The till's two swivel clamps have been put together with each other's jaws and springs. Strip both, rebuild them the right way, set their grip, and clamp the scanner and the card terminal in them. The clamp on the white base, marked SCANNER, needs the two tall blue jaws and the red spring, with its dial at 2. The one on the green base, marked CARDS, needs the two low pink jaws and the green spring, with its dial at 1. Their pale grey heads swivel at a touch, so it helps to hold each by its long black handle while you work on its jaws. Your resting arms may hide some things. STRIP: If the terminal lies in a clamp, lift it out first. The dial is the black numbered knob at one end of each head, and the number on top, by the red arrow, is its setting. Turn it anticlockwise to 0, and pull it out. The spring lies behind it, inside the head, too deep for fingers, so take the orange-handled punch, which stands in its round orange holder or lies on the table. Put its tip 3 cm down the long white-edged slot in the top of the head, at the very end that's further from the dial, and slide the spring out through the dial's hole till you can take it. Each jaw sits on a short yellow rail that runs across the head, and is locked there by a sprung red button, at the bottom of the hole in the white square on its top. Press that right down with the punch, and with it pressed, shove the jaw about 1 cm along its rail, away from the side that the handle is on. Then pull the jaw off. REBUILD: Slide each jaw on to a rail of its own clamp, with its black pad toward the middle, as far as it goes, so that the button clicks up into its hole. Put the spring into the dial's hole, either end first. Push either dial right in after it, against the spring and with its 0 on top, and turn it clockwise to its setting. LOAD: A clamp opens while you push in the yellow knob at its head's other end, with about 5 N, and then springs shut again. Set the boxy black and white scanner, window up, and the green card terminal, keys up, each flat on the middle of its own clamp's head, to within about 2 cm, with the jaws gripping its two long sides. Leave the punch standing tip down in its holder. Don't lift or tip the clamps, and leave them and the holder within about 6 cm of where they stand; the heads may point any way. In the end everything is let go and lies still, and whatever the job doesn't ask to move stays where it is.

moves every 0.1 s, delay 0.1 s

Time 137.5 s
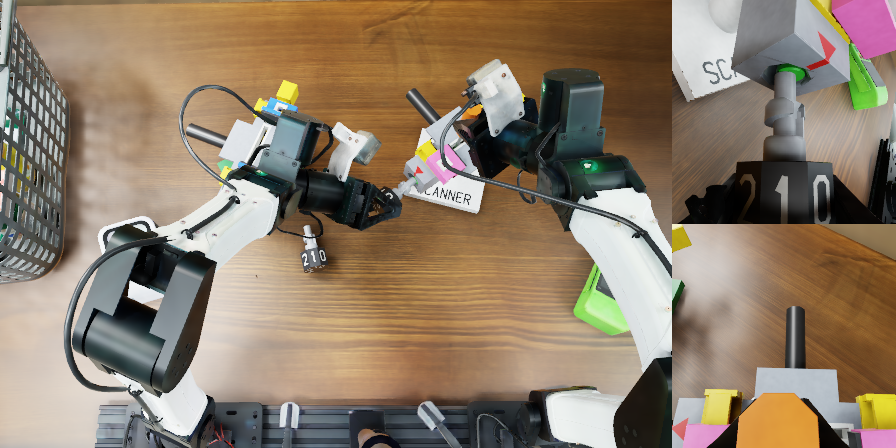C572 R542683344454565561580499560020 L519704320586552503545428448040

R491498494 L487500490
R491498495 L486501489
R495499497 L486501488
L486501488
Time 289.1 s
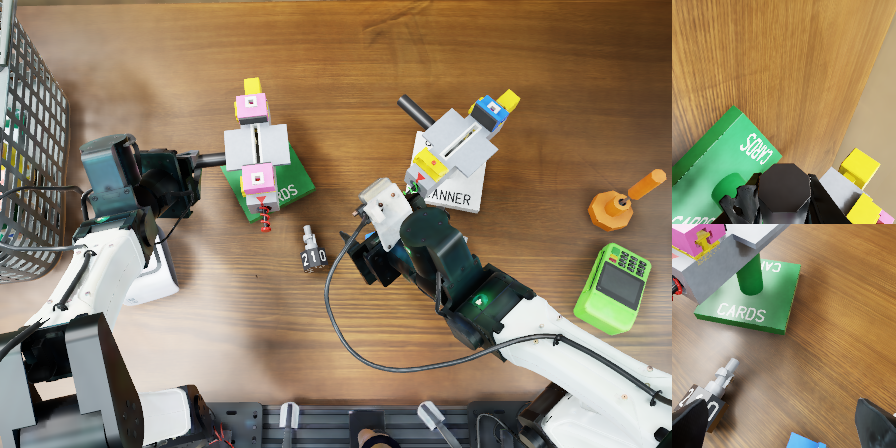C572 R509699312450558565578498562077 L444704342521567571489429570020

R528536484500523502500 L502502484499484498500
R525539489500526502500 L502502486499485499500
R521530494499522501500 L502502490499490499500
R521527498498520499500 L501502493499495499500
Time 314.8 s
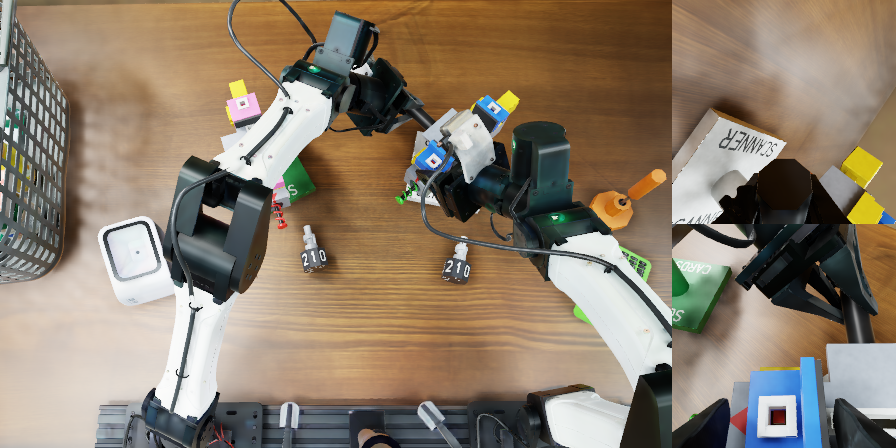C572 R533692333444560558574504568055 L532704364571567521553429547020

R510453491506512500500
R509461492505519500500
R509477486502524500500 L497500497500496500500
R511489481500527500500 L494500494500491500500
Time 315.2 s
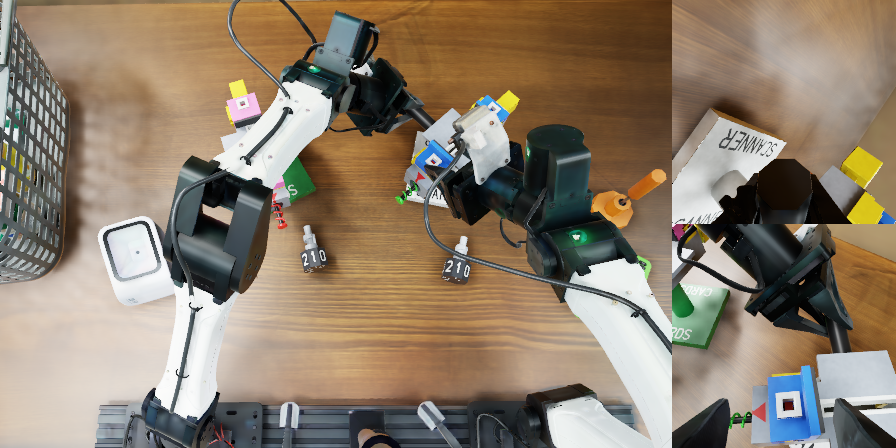C572 R534679329451556567581500558055 L532704364571567521552429547020

R515503476498529499500 L489501489499484500500
R518517472496531499500 L487501486499479501500
R520528471496532499487 L486501483498475502500
R522532471498533499487 L486501482498474502500
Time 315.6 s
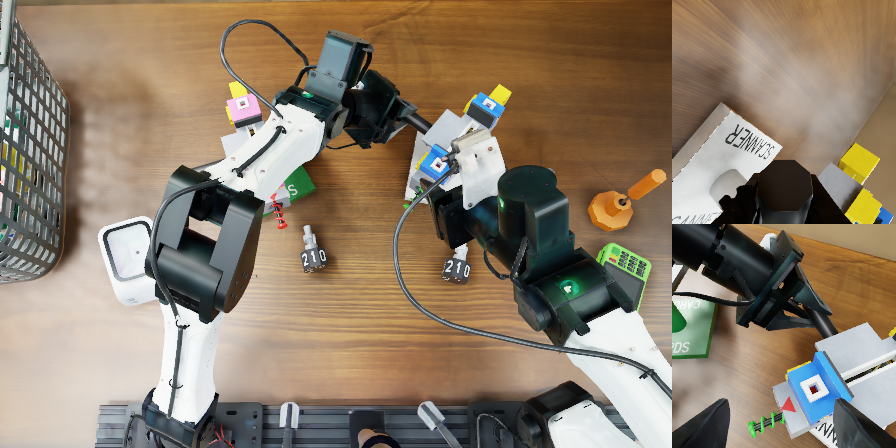C572 R533679320467556576592501539049 L528704361568565535541428556020

R524537473498534498493 L487501481498473502500
R525539476499534498500 L488501480498473502500
R525528486500527498500 L492501486498481502500
R524527490501527498500 L493501486498481502500
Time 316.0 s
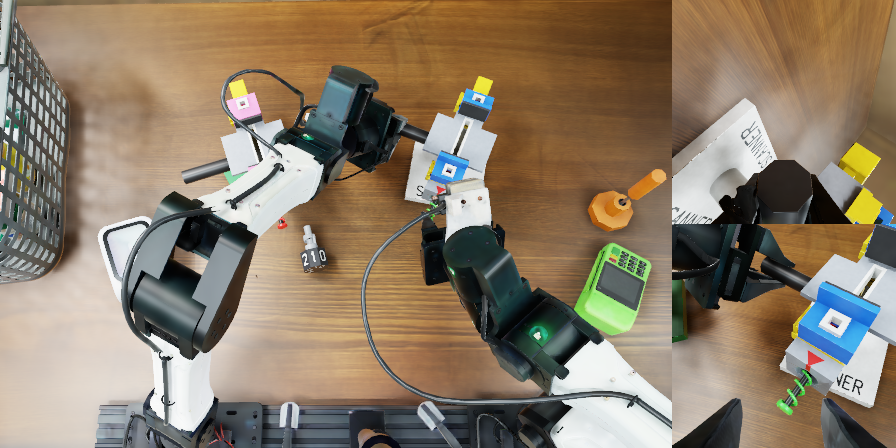C572 R534689311486558580599501516042 L524704356556566550525429565020

R521531490501527498500 L493501484499480502500
R518533490500524497500 L494501483499480501500
R519527493501522498500 L494501486500482502500
R518514497503516499500 L496501491500488502500
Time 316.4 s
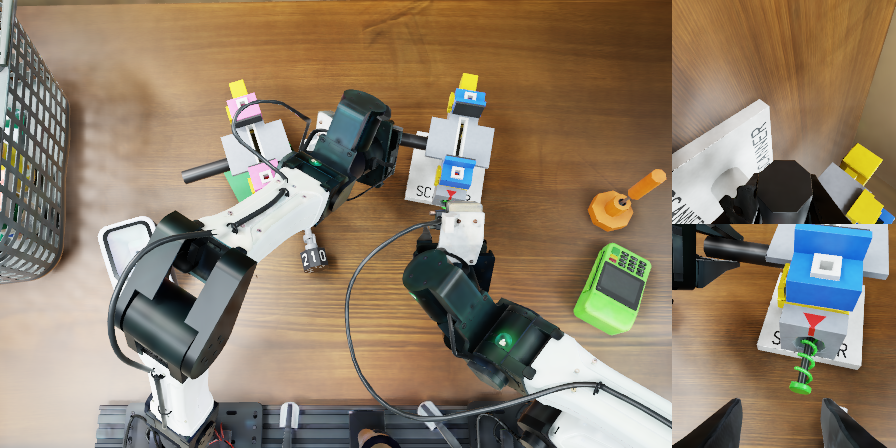C572 R535698309503559581600501496042 L523704352546566559513429570020

R516508497503510498500 L497501494500493502500
R514505497502506497500 L498500497501496501537
R511505497501504497500 L499500497501498501537
R510505497500503496500 L499499498501499502520
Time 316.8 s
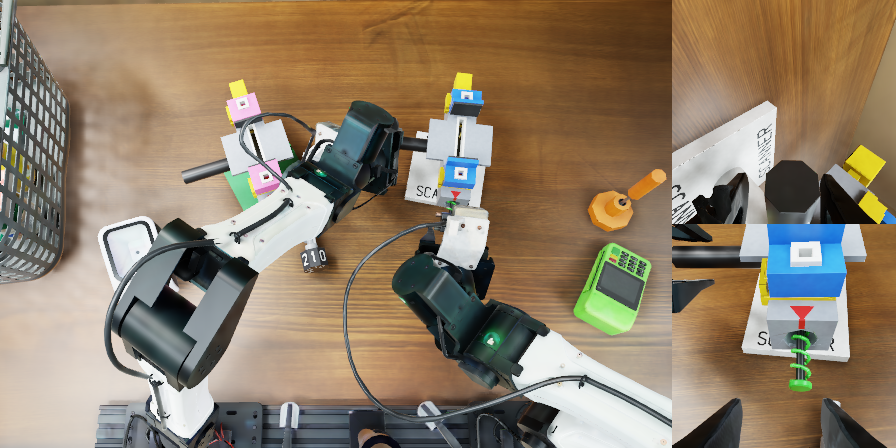C572 R537698309508558581599502488042 L522706350543568559509431572056

R509505497500502496500 L499496501503499502500
R508505497500502496500 L500495501503500502500
R505504498 L499496501
R503502499 L499496501
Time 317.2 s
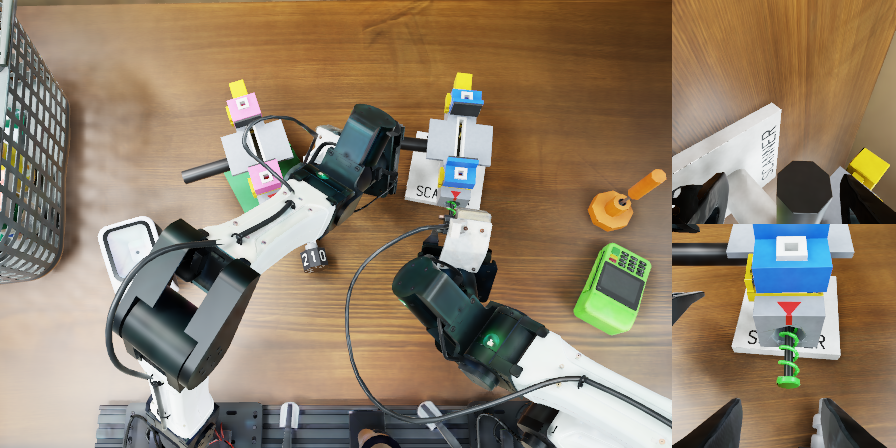C572 R539699308511557581599500486042 L522706350542568561509430571056

L500496501
L496488494
L492479488
L488469483502502504500
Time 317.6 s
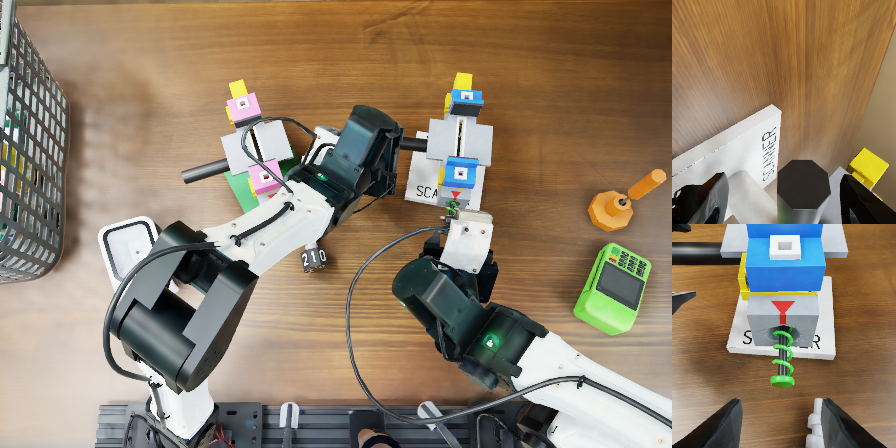C572 R539700308512557581599499486042 L521704348542568561510430571056

L487465482503504508500
L485469482504507515500
L483473484506509519500
L479474485508510522500
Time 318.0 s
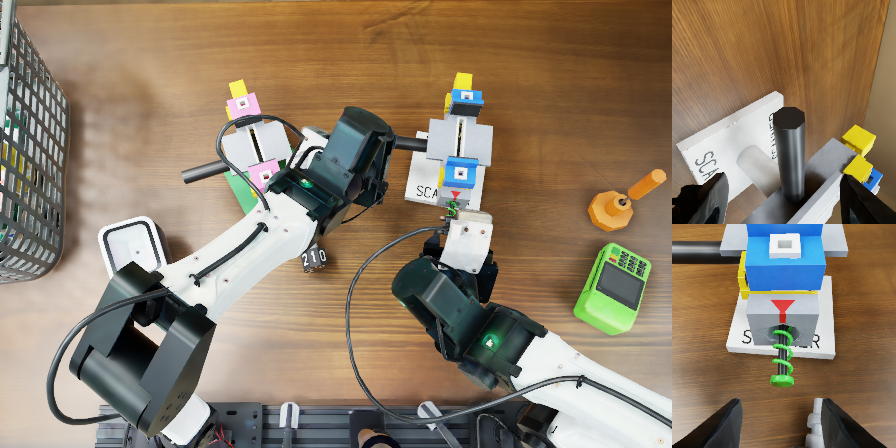C572 R539700308512557581599499486042 L515695340535573559524432570056

L475472484510510522500
L482475491509507516500
L478483488508507515500
L473495481505507518500
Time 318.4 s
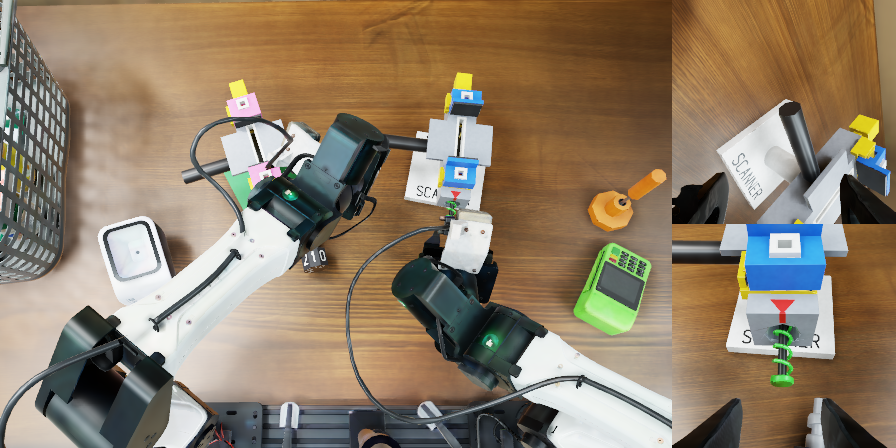C572 R539700308512557581599499486042 L507687334527573563543433560056

L473499479503507517500
L472499478504507518500
L470502476504507519500
L471504477504507518500
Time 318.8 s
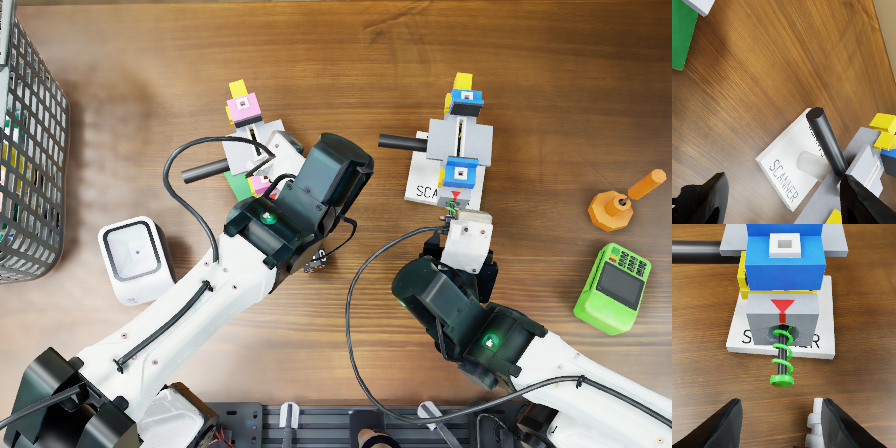C572 R539700308512557581599499486042 L499686326520575564557438555056

L470506478504507519486
L468509476504508520486
L472511479503507519493
L474512481503507519500
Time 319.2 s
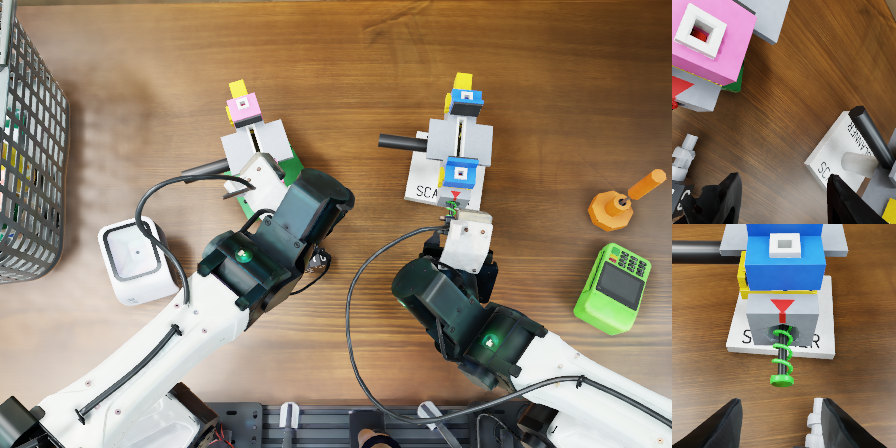C572 R539700308512557581599499486042 L489688317511573567572447546043

L476514483503506519500
L477515484503506518500
L483510490502504514500
L486510493502504513500
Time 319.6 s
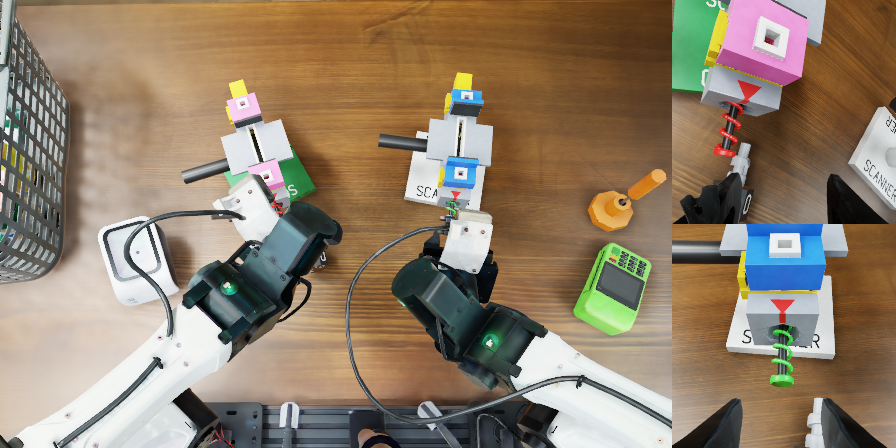C572 R539700308512557581599499486042 L484691313505572569581456540043

L489511495502503513500
L489513494501503513500
L491510497502503511500
L492508498502503510500
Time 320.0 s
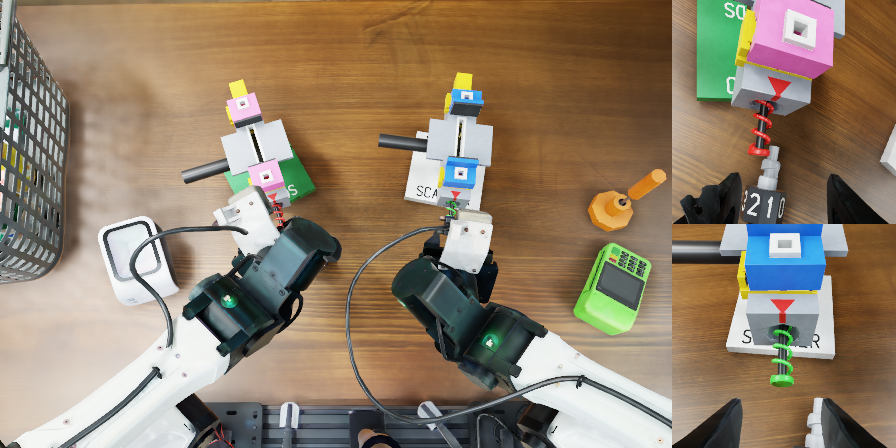C572 R539700308512557581599499486042 L481695310500571570587465535043

L494505499501502507500
L495506499501502507500
L496507499501502508500
L496510498501502509500
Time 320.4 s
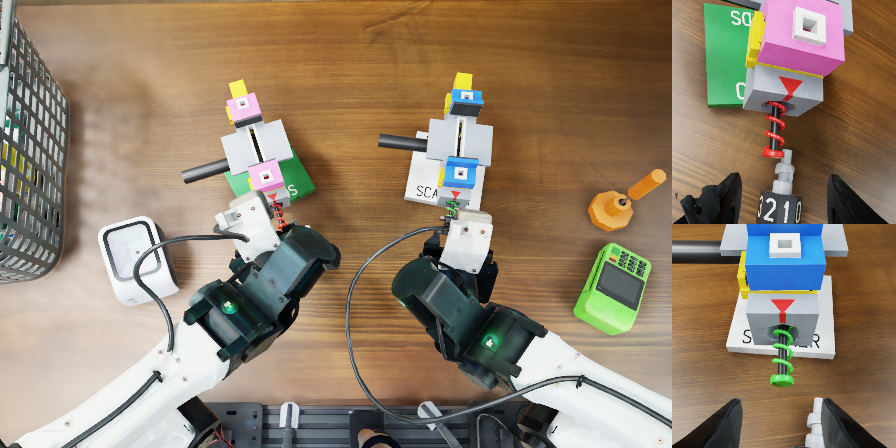C572 R539700308512557581599499486042 L480696310498570571590470533043

L496508500501501507500
L496506500500500505500
L497505501500500504500
L498504501499500503500
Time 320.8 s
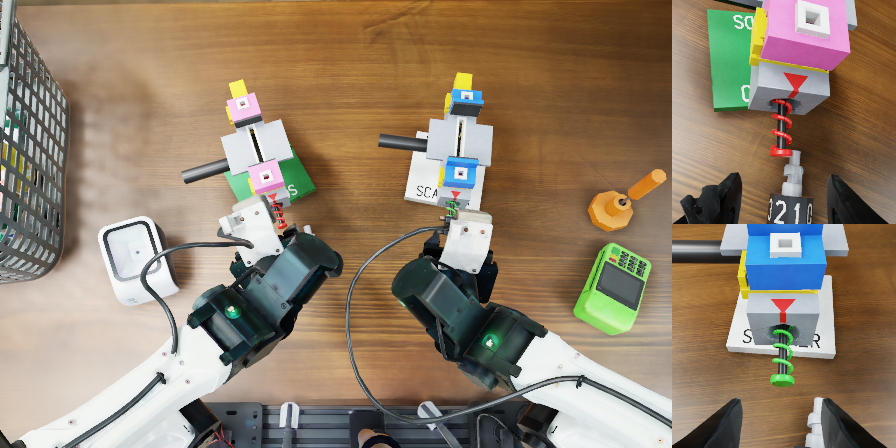C572 R539700308512557581599499486042 L479697309496569573591472531043

L499505500499500503500
L499504500
L499504500
L499503500
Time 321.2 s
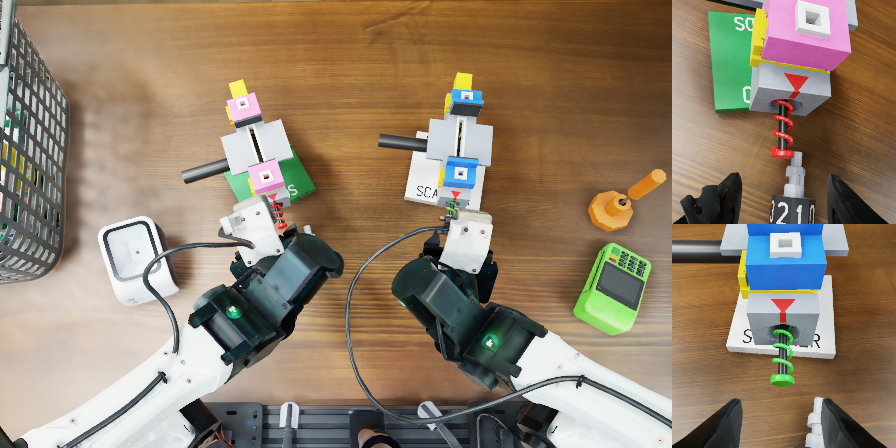C572 R539700308512557581599499486042 L479697309495569573591474531043

L499502500
hold
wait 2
R501504507 L500506506
R501508513 L500511510
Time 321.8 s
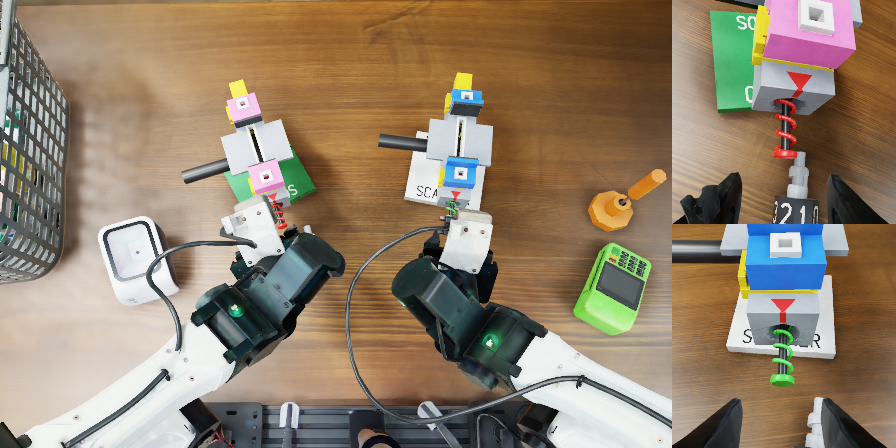C572 R539700309511557581599500486042 L480698310495568573592474530043

R502509512 L500511509
R504509511 L497512507
R503507511 L498510508
R503506511 L498510507
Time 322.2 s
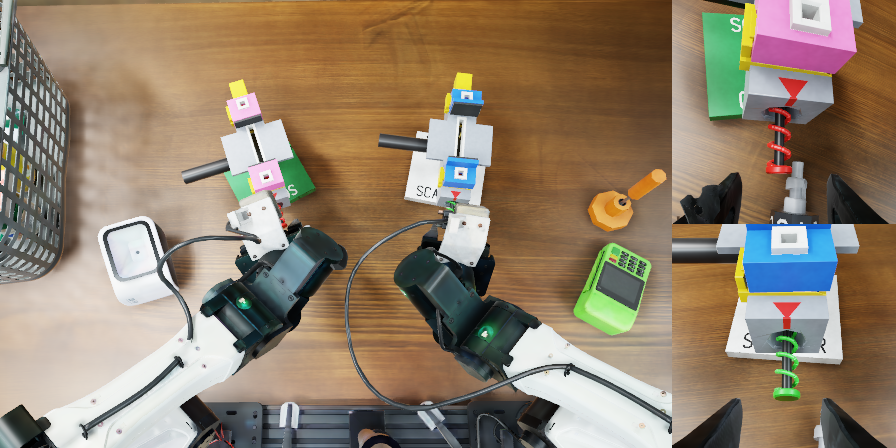C572 R539703313512557581599500486042 L479701313494568573592476531043

R502505509500499498500 L499509505
R502504508 L500508505
R503504509 L500508506
R503504509 L499509506
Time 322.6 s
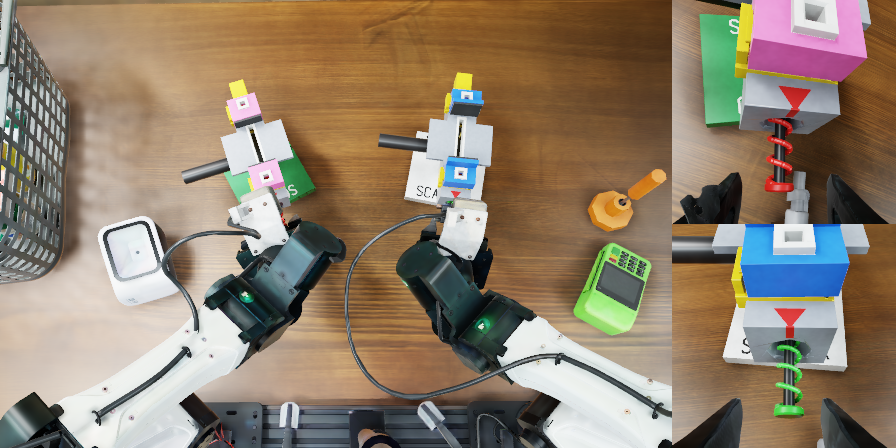C572 R540705315511557581599499487042 L479703315493568573592476531043

R503504509 L499509505
R503503507 L499507503
R502501505 L500505501
R502500503 L500503501
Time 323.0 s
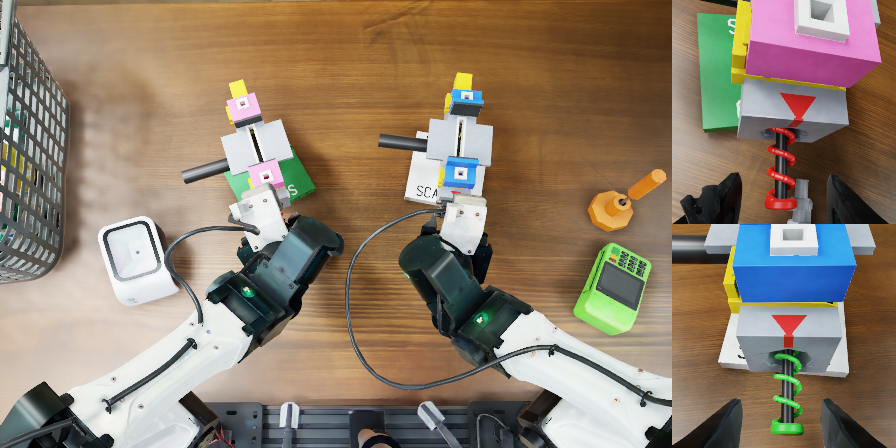C572 R540706316512557581599499487042 L479704316493568573592476531043

R502499503 L500503501
R502498503 L500503501
R502498503 L500503501
R501498503 L501503500
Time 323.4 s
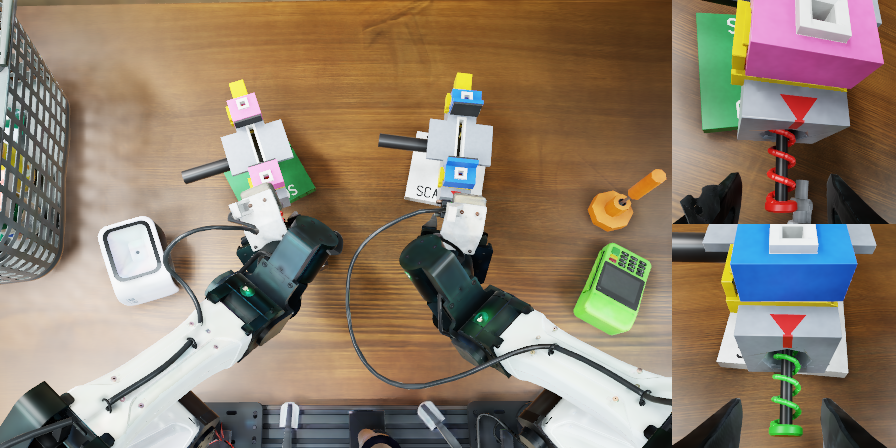C572 R540706316512557581599498487042 L479705317494568573592476531043

R500499502
hold
hold
hold
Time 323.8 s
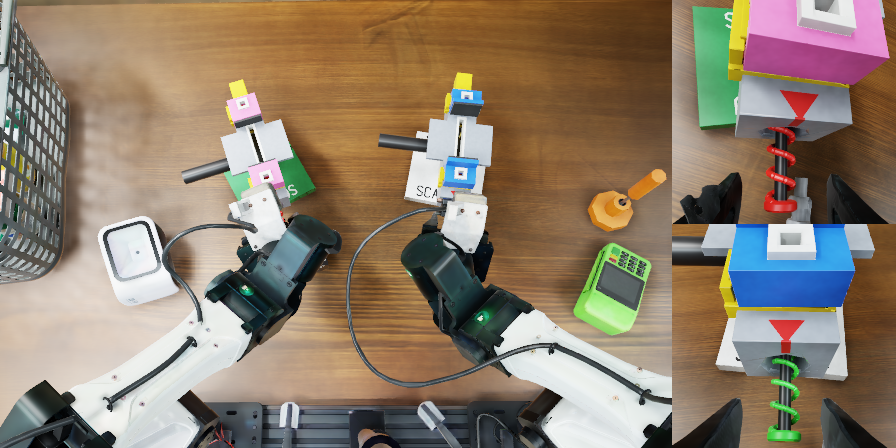C572 R540706317512557581599498487042 L479705316495569572592475530043

hold
R500499500501501501465 L499500500500500500465
R500499500501501501465 L499500500500500500465
R500499500500501501485 L500499500500500500484
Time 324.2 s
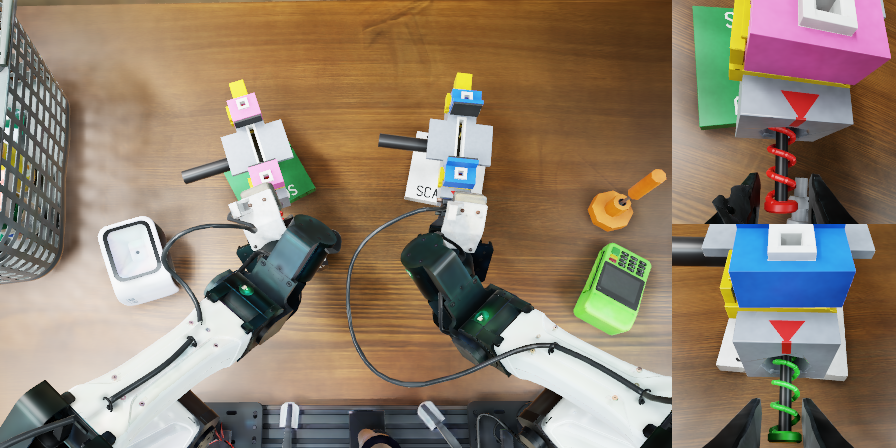C572 R540706317512557581599498487014 L479705317495569572592475530014

R500500500500500500493 L500499500501500500493
R500499500500500500493 L500499500501500500493
R500500500500500500493 L500499500500500500494
hold
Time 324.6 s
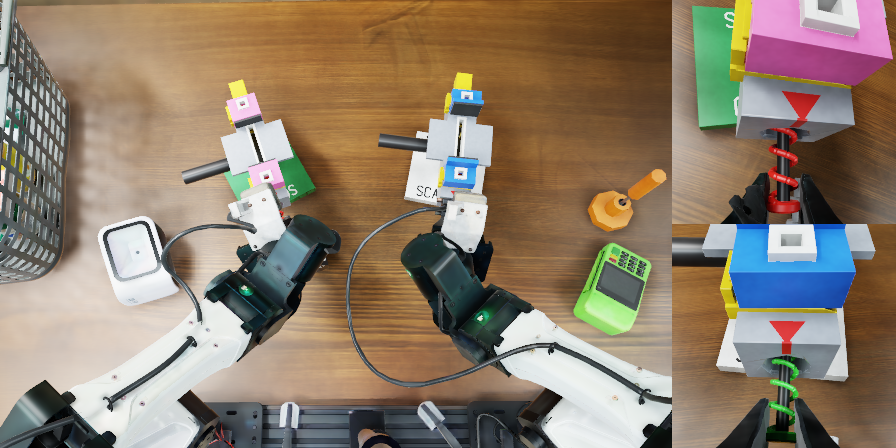C572 R540706317512557581599498487014 L479705317495569572592475530014

hold
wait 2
R499499492 L502498493
R498498485 L505497485
R498498476 L508497477
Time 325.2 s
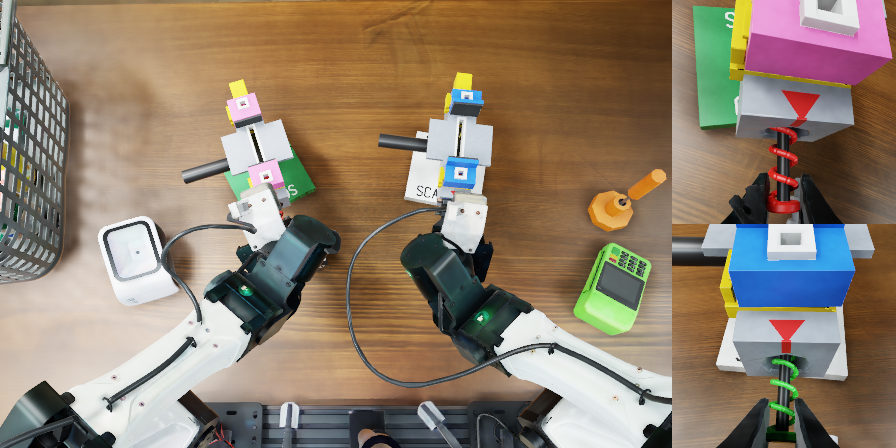C572 R540706315512557581599498487014 L479705315495570572592476530015

R497498471 L511497472
R497498468502502502490 L511498471502497498490
R497499468502503503490 L510498471503497498490
R502498466503503504490 L511488474503498496490
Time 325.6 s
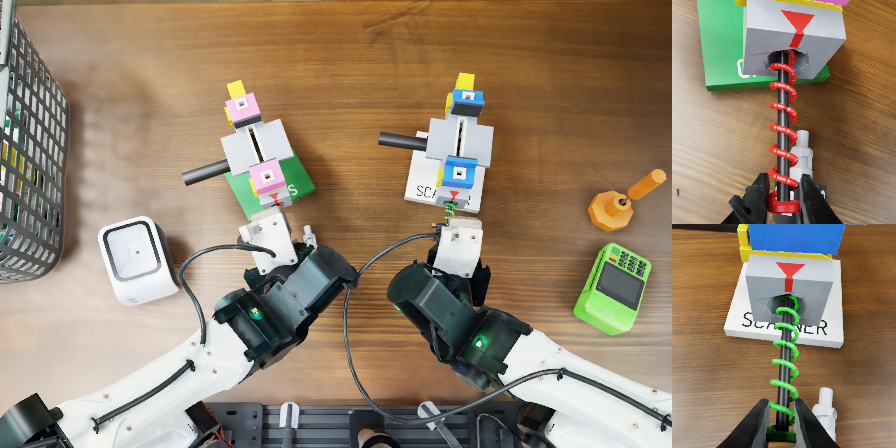C572 R538706305511558581599495489014 L483705305495571571594479528015

R506497463503503504490 L512477477503499495490
R520493471503504505490 L523469488505502491490
R530486483505505506490 L537461499507504488490
R538483488505504505490 L542460503506507488490
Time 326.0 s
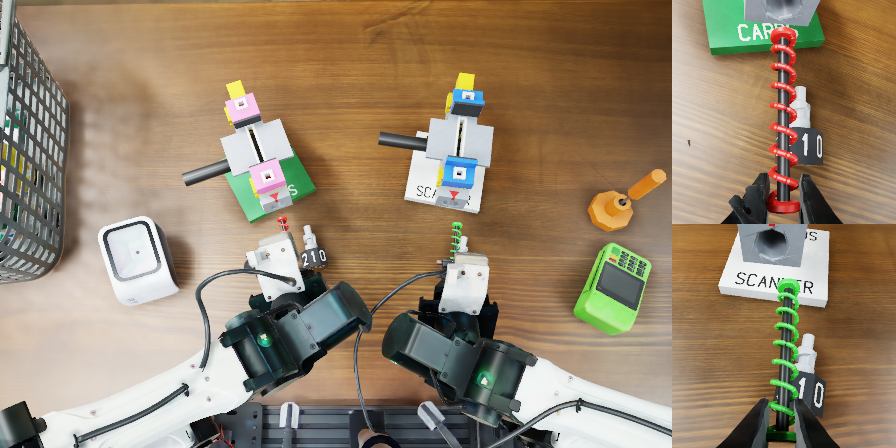C572 R545705293511559580599497489014 L490700298502571571594475523015

R528488492504502502490 L531469503505505491490
R528489500 L534481501503506493490
R534489506 L542490498502508494490
R541488507500498496490 L552491498502509493490
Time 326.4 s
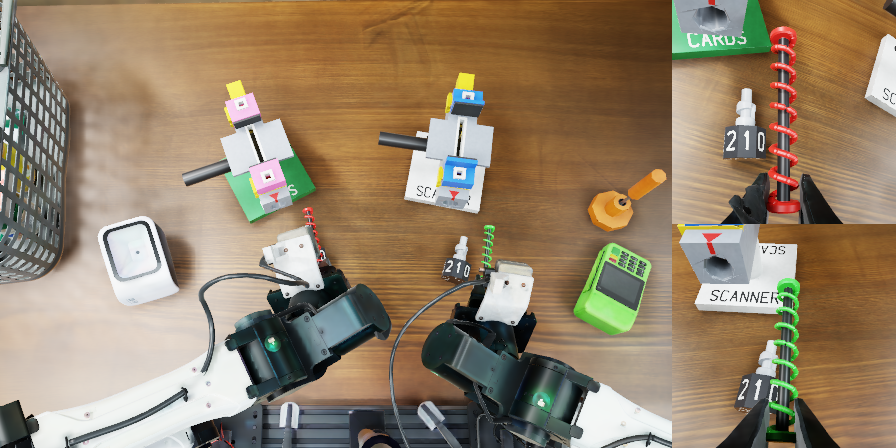C572 R554700293512556582598504483014 L497696297509569572594470517015

R529493503498494494490 L542491498501507493490
R521497507495490491490 L542493498501507493490
R519498514494489492490 L546494498501507493490
R520495519495489494490 L553496496501508493490
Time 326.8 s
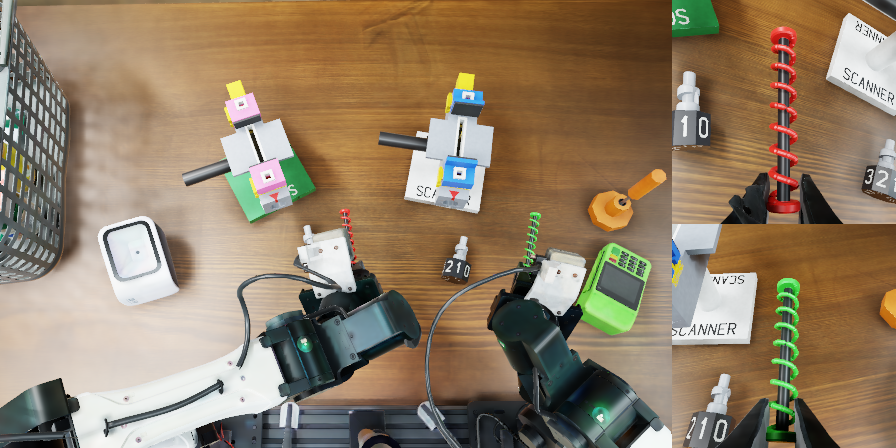C572 R569695298518555581597503476014 L511697297519568571593465509015

R508497514496486495490 L543496496501507494490
R495497514497484497490 L543497496501508493490
R489497517498485498490 L546499497501509493490
R492496518498489499490 L550501496501510493490
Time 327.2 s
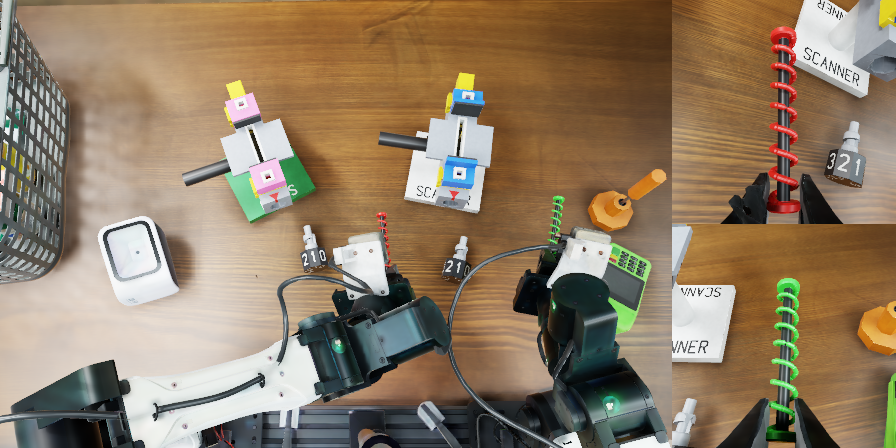C572 R572695302515557581598500482014 L522699296526567570592460504015

R494494514499492499490 L542500495501509495490
R494491509501494500490 L537501495501510495490
R494487507503495500490 L534501496501510494490
R495485506504496501490 L531503496501510494490
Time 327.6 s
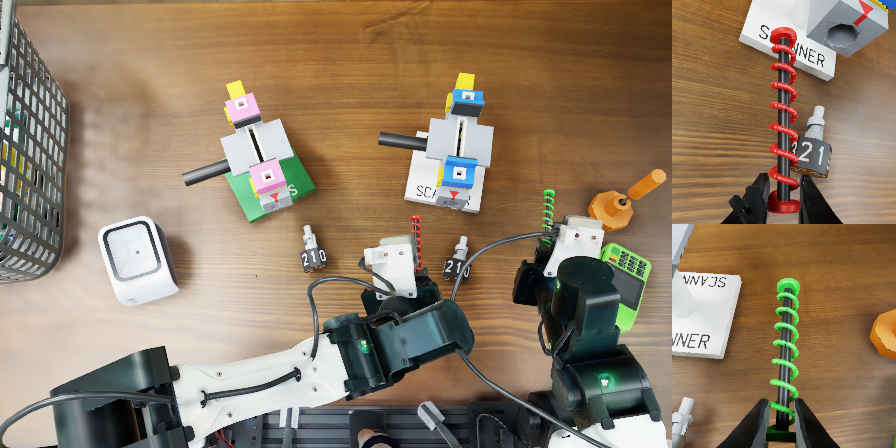C572 R572697304511560579599498487014 L532701296535564568589455496014

R496485506504497501490 L526505495500510496490
R496486505504497500490 L520506494500509498490
R496485505504497500490 L514507497500507500490
R497488504503498500490 L509506501500505500490
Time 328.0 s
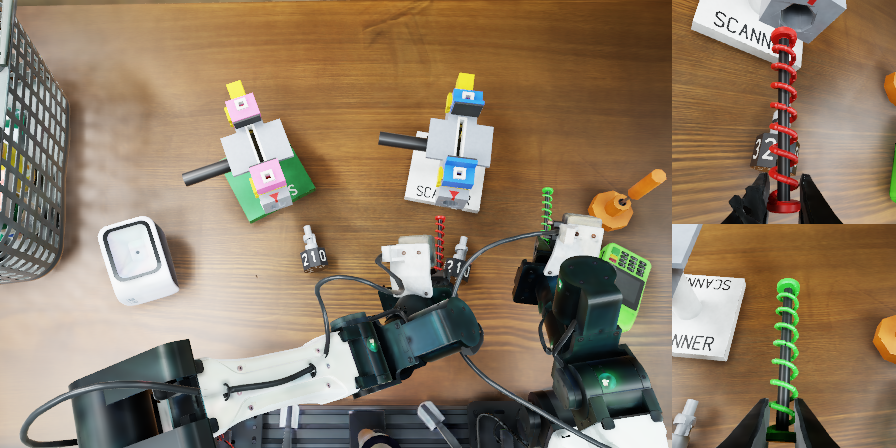C572 R571696305510559580599499488014 L538702295543562566587451489014

R498492503 L507505504500504500490
R499496501 L506504506
L504504508
L504503506
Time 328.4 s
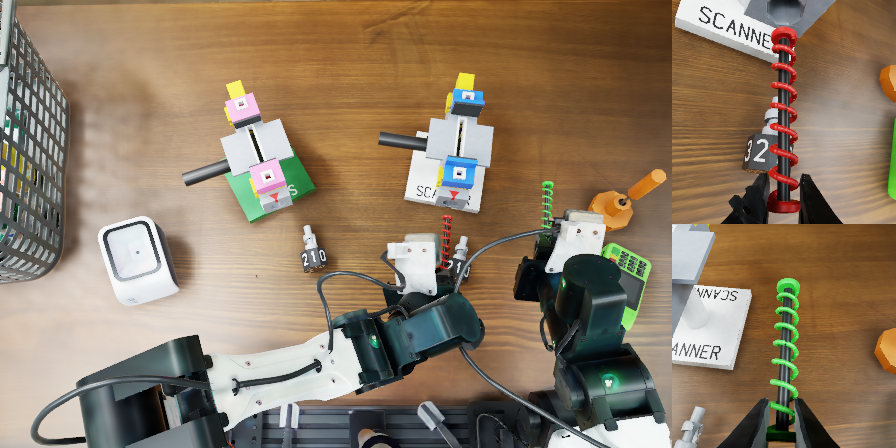C572 R571694306509557581599499490014 L539703297544563564587452487014

L505501504
L506499502
L506499502
L505498502
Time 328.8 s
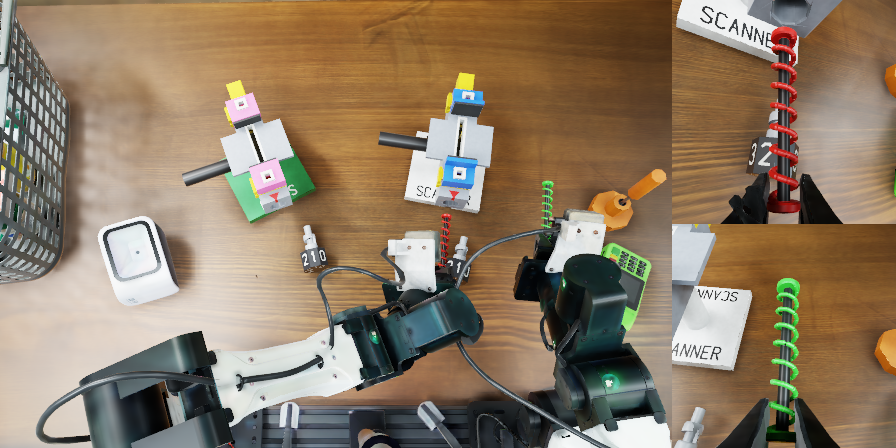C572 R571693306509557582599499490014 L539704297544563564587452487014

L505498502
L505497502
L504497502
L504496502
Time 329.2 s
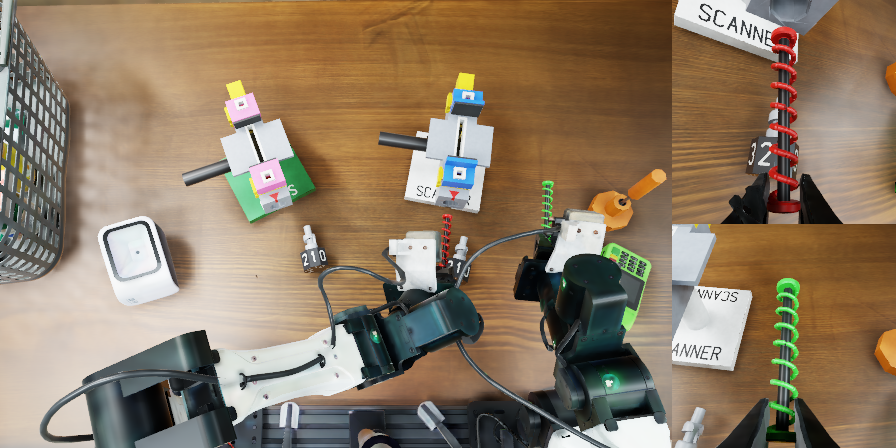C572 R571693306509557582599499490014 L539705297544563563587452486014

L504495501
L503496501
L501498500
hold
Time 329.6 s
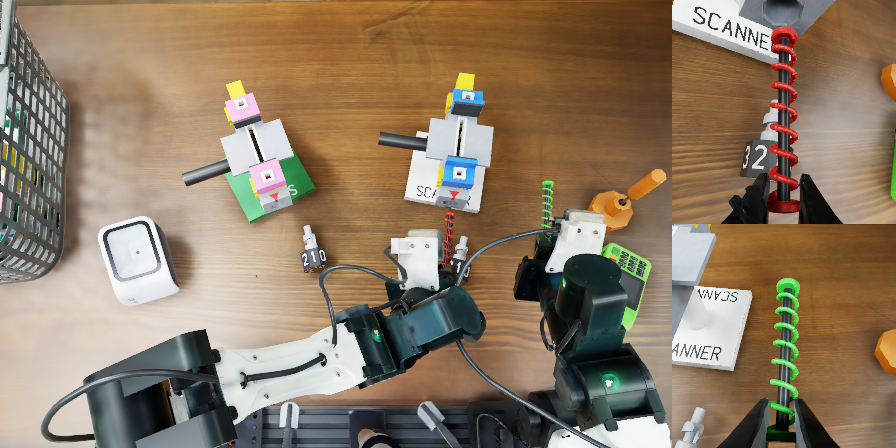C572 R571693306509557582599499490014 L540704297545562564586452486014

hold
L500500503
L500500506499501500490
L500500508
L500500508499503500490
L501501507499503500490
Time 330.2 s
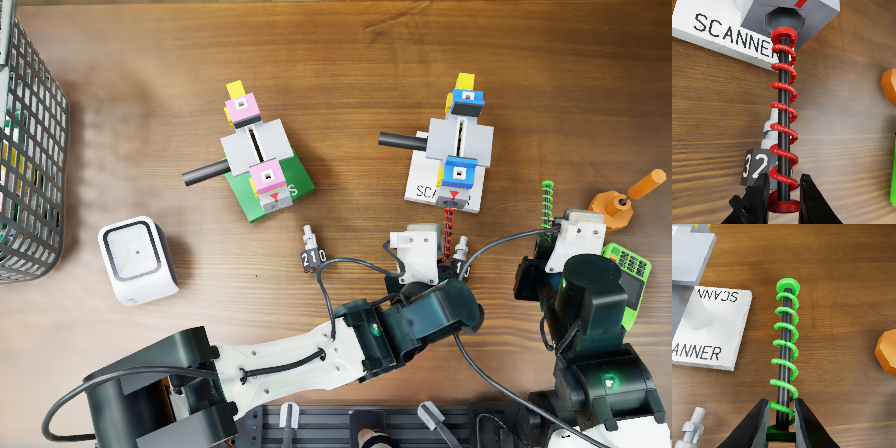C572 R571694306509557582599499490014 L540703300546563563586451486014

L501501507499504501490
L501502507499504501490
L501501507500504500490
L501501504
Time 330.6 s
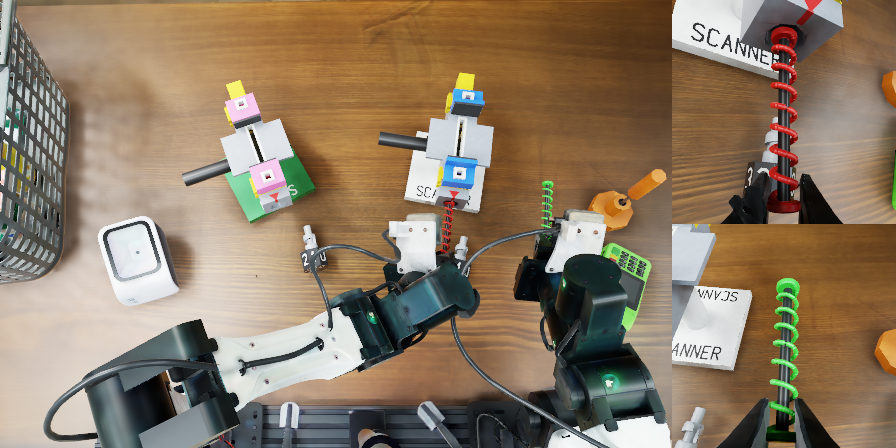C572 R571693306509557582599499490014 L540703303547563562586451484014

L501502501
L500503499
L500503499
L500502499
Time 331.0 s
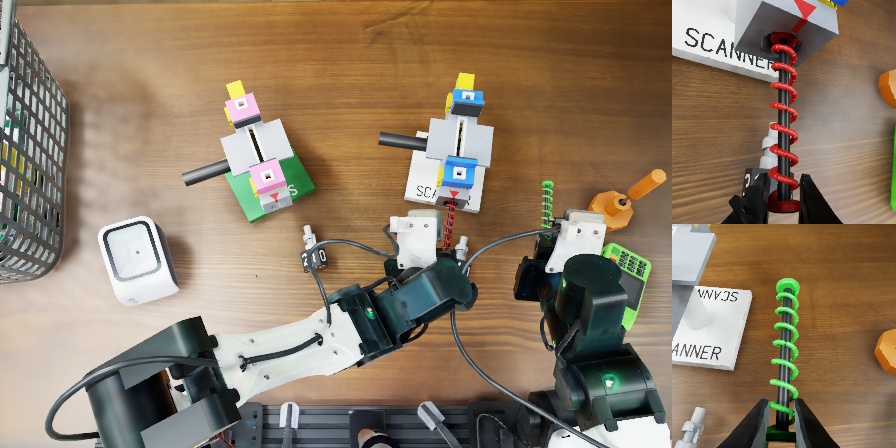C572 R571693306509557582599499490014 L541703303549563561585451483014

L499502500
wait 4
L500501502500499501490
L500501505
L501500508501498500490
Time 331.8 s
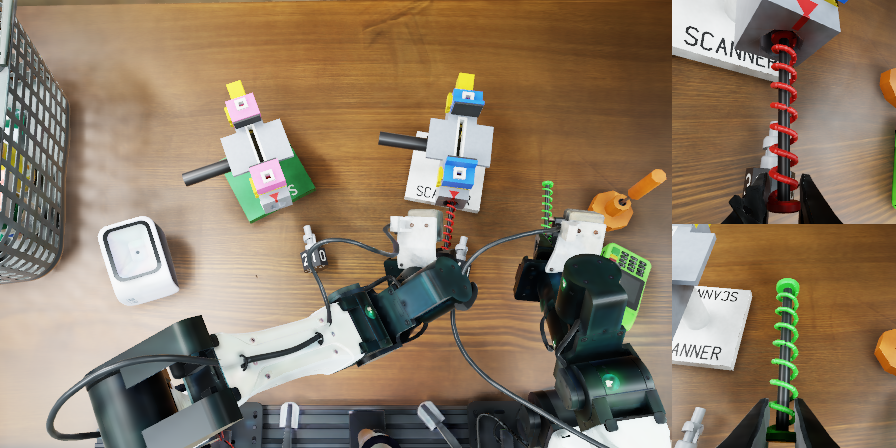C572 R571693306509557582599499490014 L540704304548563561586451483014

L502497510502497499490
L503496512502498499490
L502496514502497500490
L502496518502498500490
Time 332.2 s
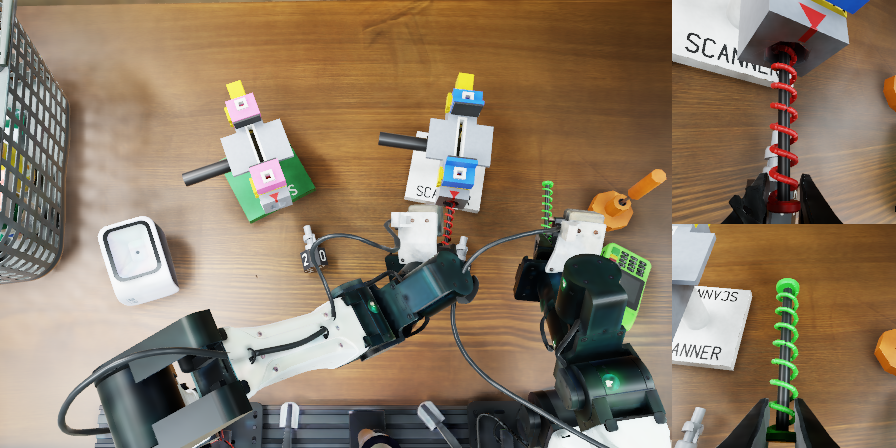C572 R571693306509557582599499490014 L541705307547563562586451484014

L504496520
L503497514
L504497512
L504497511
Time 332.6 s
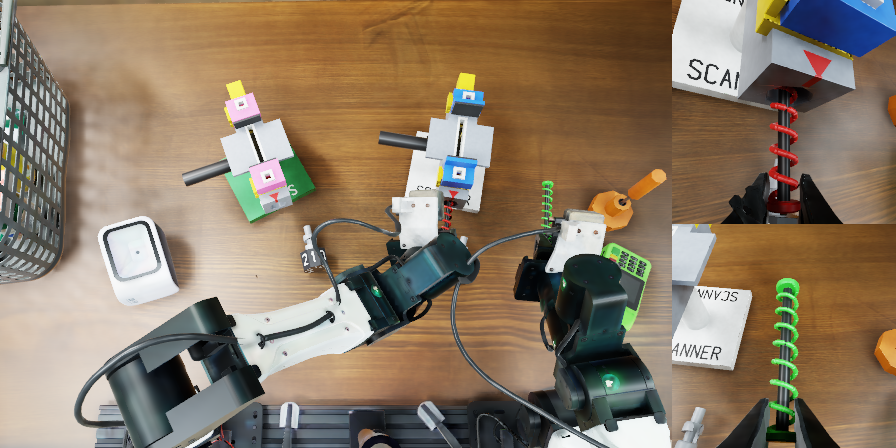C572 R571693306509557582599499490014 L541705312546562563586452485014

L504497513
L503497509
L503497507
L503497508
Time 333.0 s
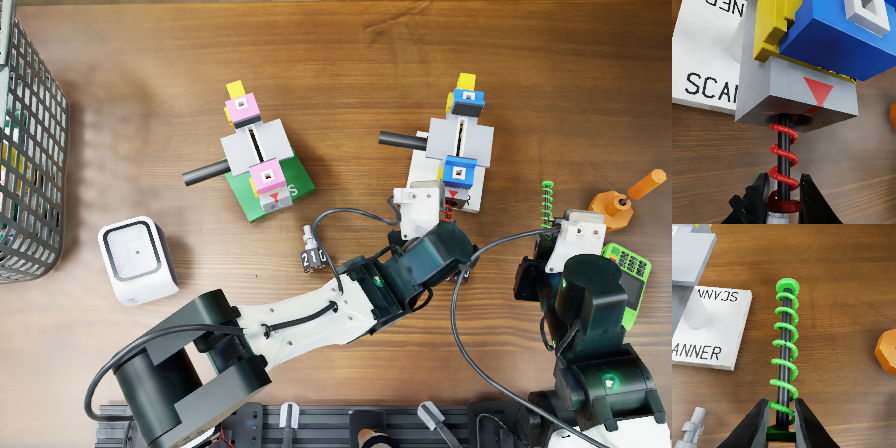C572 R571693306509557582599499490014 L542705315546562563586452485014

L504497510
L504497510
L503497508
L503497504
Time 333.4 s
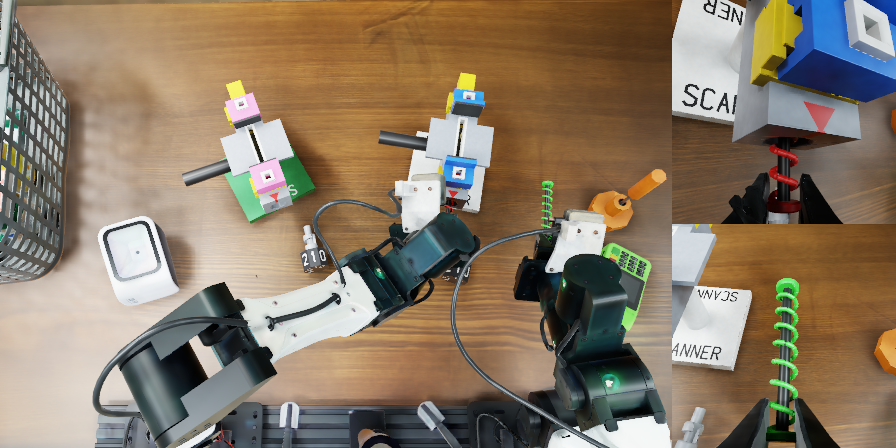C572 R571693306509557582599499490014 L542705318546562563586452485014

L502497502
L502497501
L502497501
L502497501
L502498501
hold
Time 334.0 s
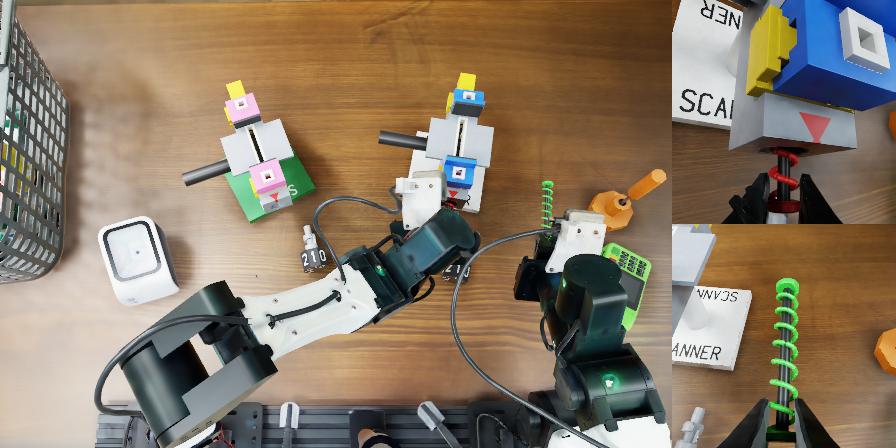C572 R571693306509557582599499490014 L543704318547562564586451484014

hold
hold
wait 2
L500500500500500500514
L500500500500500500511
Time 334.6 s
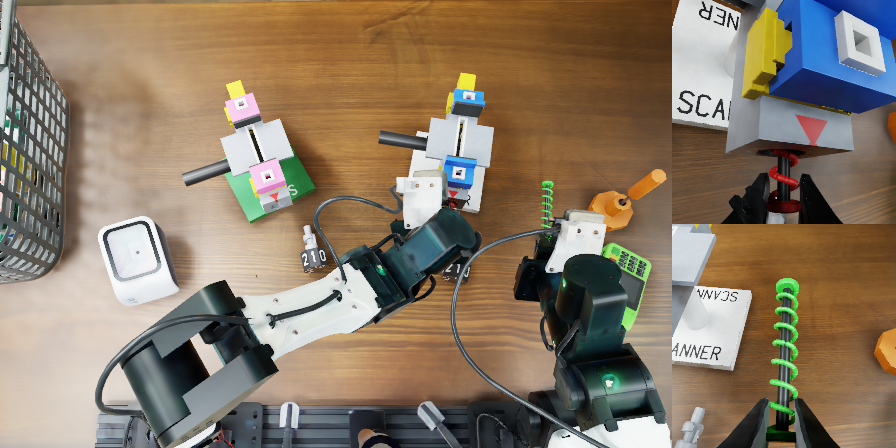C572 R571693306509557582599499490014 L543704318547562564586451484016

L500500500500500500507
hold
hold
hold
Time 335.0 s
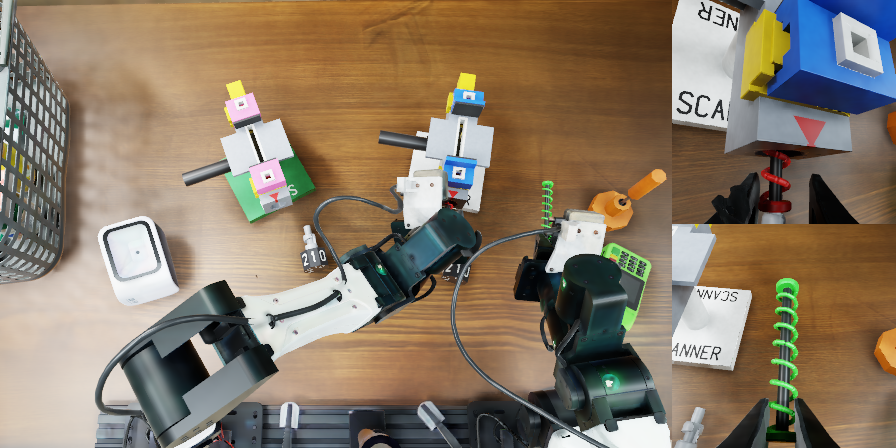C572 R571693306509557582599499490014 L543704318547561564586451484024

L499501493
L498501487
L496501480
L494501476
L493500479500499500481
L494495487501498499481
L493494493501497499493
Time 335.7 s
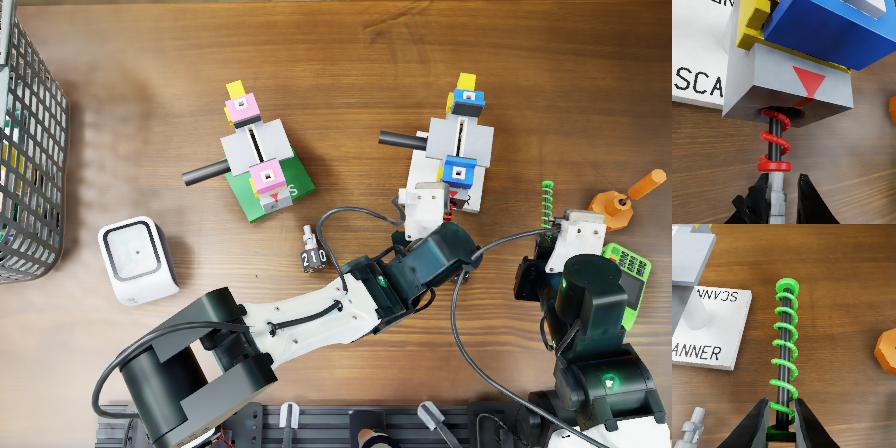C572 R571693306509557582599499490014 L543705314547562562586452483001

L493496493501498499505
L493496492501498499505
L493496492501498499505
L497496499501498499505
